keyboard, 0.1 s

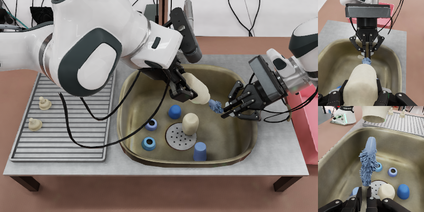R 193 651 417, -77 62 -16, -28 -11 95, 12. L 72 498 393, 57 81 12, 20 1 -98, 51. Camera 873, 0 83 56, 100 0 0

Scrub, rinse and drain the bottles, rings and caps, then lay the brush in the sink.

R> d11 r22 s5 k1 e3 l3 x12 L> d3 f7 s10 i1 q2 j2 x39
